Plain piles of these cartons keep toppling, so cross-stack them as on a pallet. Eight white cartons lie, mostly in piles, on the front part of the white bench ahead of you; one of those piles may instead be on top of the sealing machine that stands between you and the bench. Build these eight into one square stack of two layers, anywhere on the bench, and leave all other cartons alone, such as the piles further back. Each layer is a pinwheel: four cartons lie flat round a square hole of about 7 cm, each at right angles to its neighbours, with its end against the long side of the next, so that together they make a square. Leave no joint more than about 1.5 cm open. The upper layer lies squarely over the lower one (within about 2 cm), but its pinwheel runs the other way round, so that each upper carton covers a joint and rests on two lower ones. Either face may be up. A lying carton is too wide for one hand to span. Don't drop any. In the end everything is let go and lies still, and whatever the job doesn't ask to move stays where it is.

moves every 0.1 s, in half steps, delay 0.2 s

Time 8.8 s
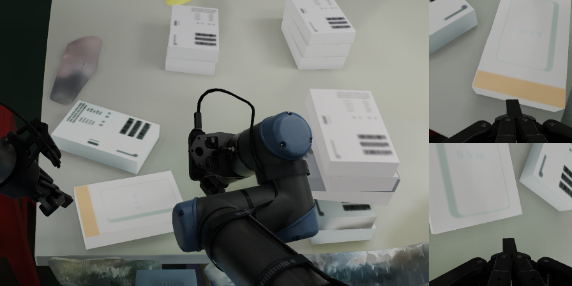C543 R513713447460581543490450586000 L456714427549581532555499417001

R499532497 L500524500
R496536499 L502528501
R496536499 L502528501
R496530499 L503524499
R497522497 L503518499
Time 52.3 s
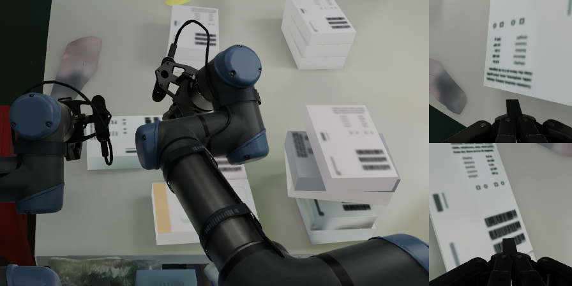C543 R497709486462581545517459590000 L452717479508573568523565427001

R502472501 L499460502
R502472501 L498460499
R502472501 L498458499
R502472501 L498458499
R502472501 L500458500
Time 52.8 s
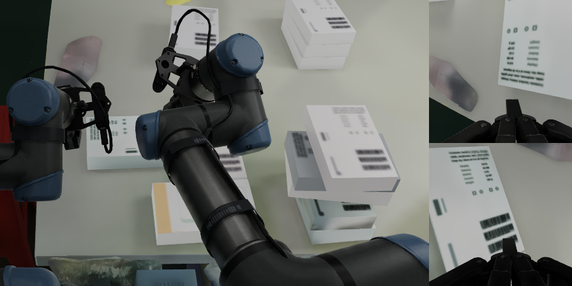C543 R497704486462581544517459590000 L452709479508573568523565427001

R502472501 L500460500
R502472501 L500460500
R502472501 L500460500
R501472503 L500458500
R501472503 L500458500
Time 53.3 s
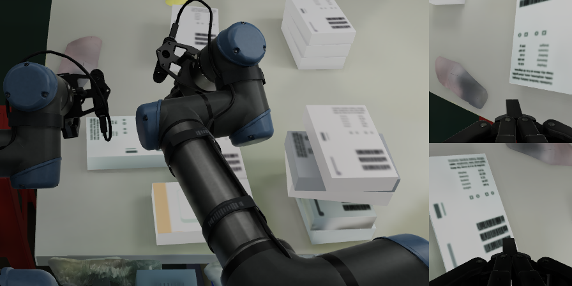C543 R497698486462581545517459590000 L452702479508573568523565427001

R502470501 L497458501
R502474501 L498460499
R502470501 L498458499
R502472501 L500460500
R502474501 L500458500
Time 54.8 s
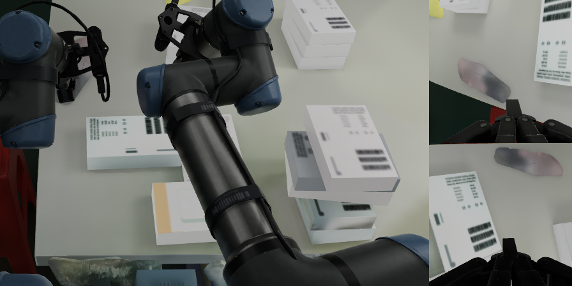C543 R497682486462581545517458589000 L451681479508573568523565427001

R502506501 L500494500
R502506501 L500496500
R502506501
R500504500
hold
hold
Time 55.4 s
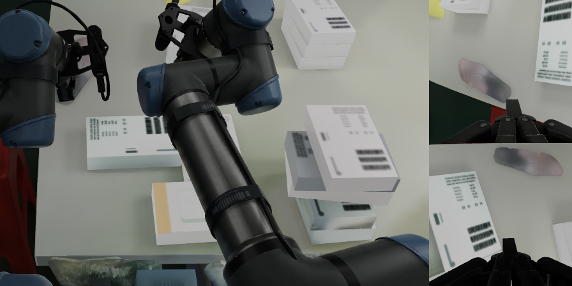C543 R498682486462581545517458589000 L451680479508573568523565428001

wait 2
R527500501
R601498501498496495500
R703492494495492490500
R794478474494490487500
R710482475496494492500
R729480454494494494500
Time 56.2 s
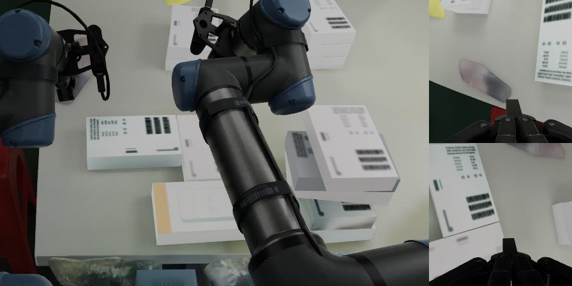C543 R527682485465584541511461591000 L451680479508573568523565428001

R759478428493492496500
R735478433495492496500
R709476420496492499500
R696478409496492499500
R729476386496494501500
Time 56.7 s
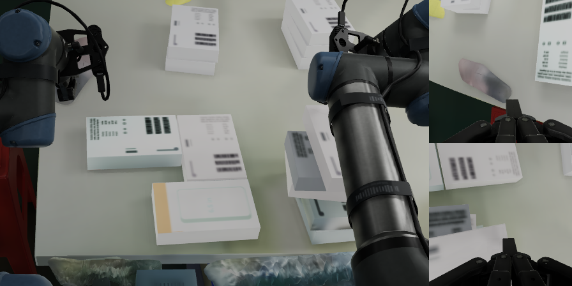C543 R575679473466587535505464593000 L451680479508573568523565428001

R642478420
R562486460
R515492488
R499494497
R498494499
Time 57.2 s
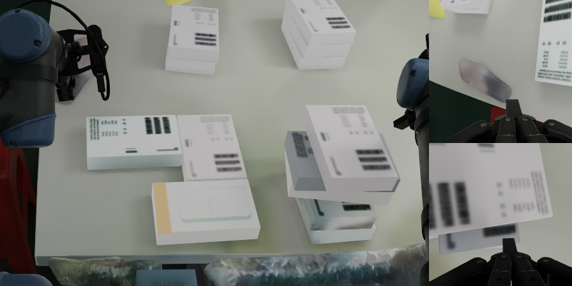C543 R607677458464588532502466594000 L451680479508573568523565428001

R500492500
R500492500
R500492500
R498496499
hold
hold
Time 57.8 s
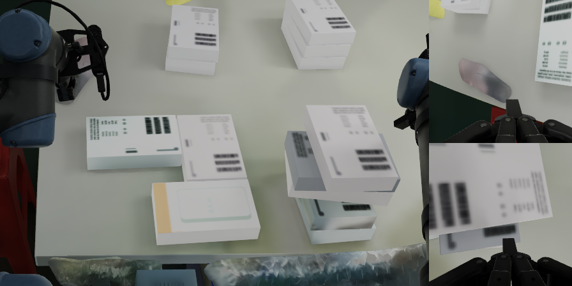C543 R607676457464588532502466594000 L451680479508573568523565428001

hold
L509500499
L532500498498498493500
L568498498496496486500
L609498497495492477500
L638502492495490473500
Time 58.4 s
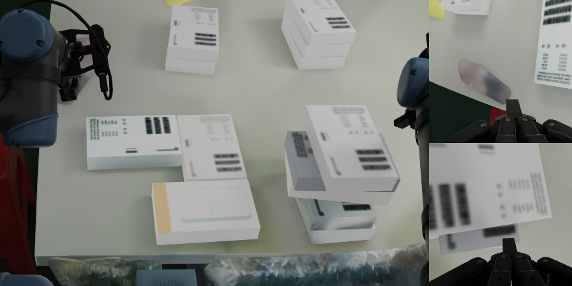C543 R607676457464588533502466594000 L456679479510573568526564427001

L663504486492488468500
L683502478490488463500
L698502471486486461500
L708502461483486458500
L713502453480486459500
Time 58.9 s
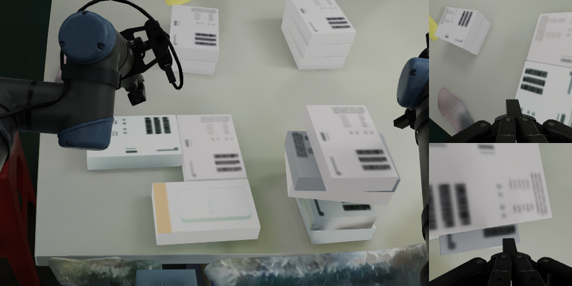C543 R607676457464588533502466594000 L492678475522573565548549428001

L708502443480486459500
L700502435479484463500
L687502431478486465500
L671502432479488469500
L649504435479490474500
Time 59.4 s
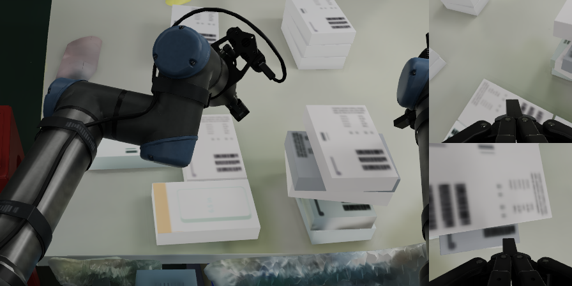C543 R607676457464588533502466594000 L538676463538573557568520429001

L623506443482490479500
L591506455484492484500
L557508471491496490500
L525506488
L510508497
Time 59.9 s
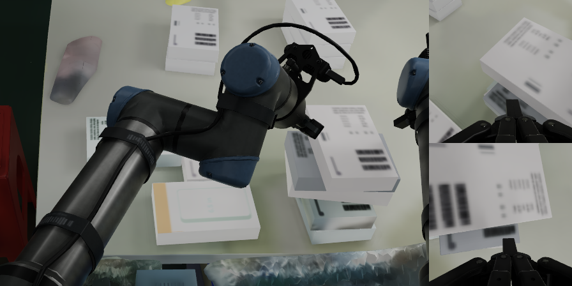C543 R607676457464588533502466594000 L563675451546573551574500433001

L504506499
L504508499
L503510499
L503510499
L503508499
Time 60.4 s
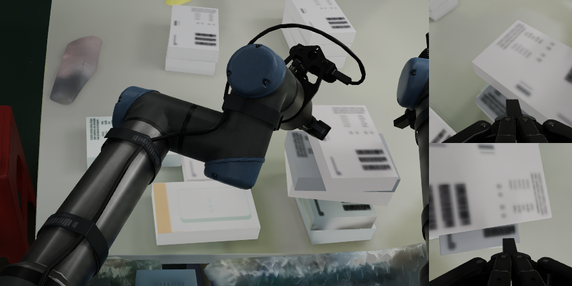C543 R607676457464588533502466594000 L564676451546573551574500433001

hold
hold
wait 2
R500512500 L500510500
R500524500 L502518501
R498532499 L502526501
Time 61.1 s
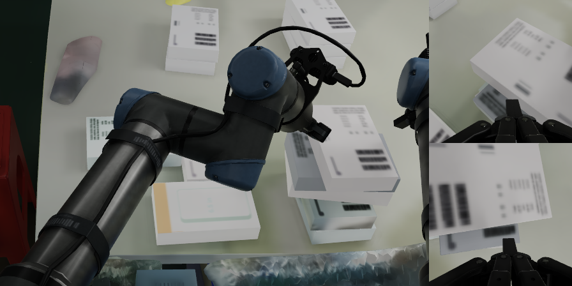C543 R607676457464588533502466594000 L564677450546573550574500433001

R498530499 L502524501
R498530499 L503526499
R498518499 L503516499
R498510499 L503512499
R498504499 L502508501
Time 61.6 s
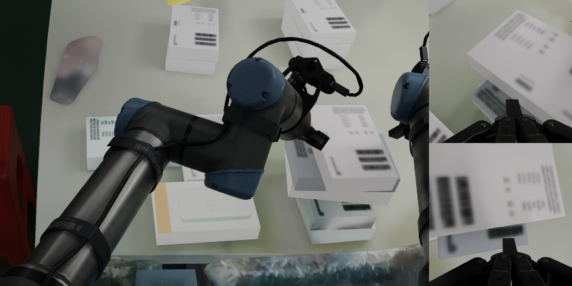C543 R606684457464588532502466594000 L565682450546573550574500433001

R498506499 L504510501
R496506499 L504510501
R494506498 L504510501
R494506498 L506508502
R492506499 L508516501
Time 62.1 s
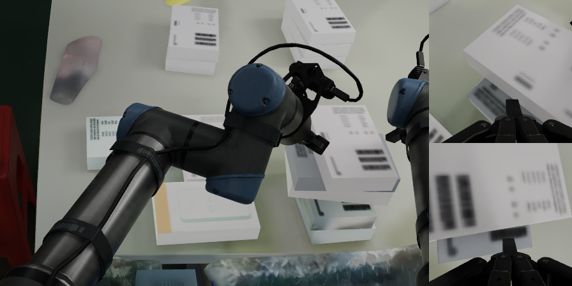C543 R605686457464588532502466594000 L565684451546573550574500433001

R490504499 L510518501
R490504499 L510518501
R488500498 L513512498
R485498499 L516502497
R487494500 L514498496
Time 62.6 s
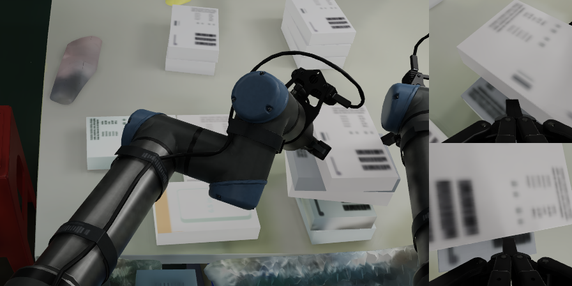C543 R603687457464588532502466594000 L567688451546573550574500433001

R489490501 L512492496
R489488501 L510488495
R489476501 L510478495
R489466501 L510468495
R489458501 L510462495
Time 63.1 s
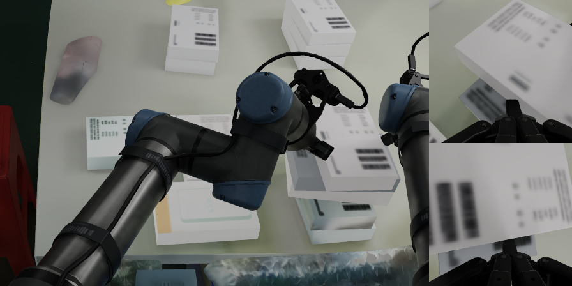C543 R603686457465588532503466594000 L568687451545574550575500433000

R489460501 L510460495
R489474501 L510472495
R489486501 L508482494
R489494501 L509490492
R489494501 L509490492
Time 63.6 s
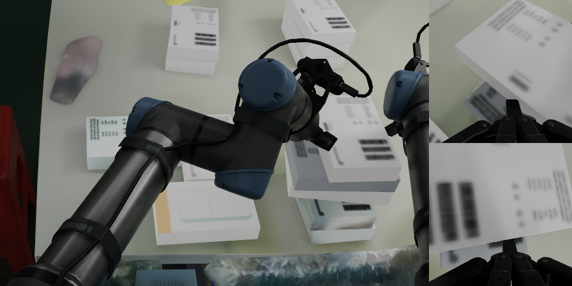C543 R603681457465588533503466594000 L568682451545574550575500433000

R489494501 L510488495
R489494501 L510488495
R489494501 L510488495
R489494501 L511492493
R489494501 L511492493
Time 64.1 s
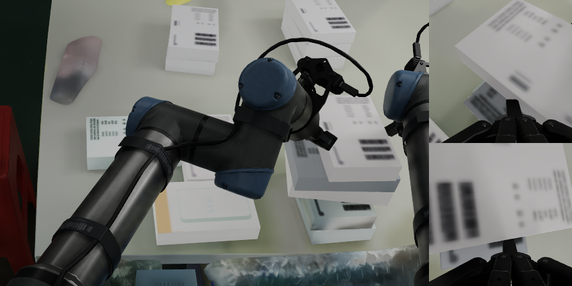C543 R603681457465588533503466594000 L568682451545574550575500433000

R489494501 L511492493
R489494501 L511492493
R489494501 L511492493
R489494501 L511492493
R477494499 L499492491
R465494497 L486492491
R455494495 L476492490
R455496495 L475488492
R457496496 L476488490
R457496496 L476488490
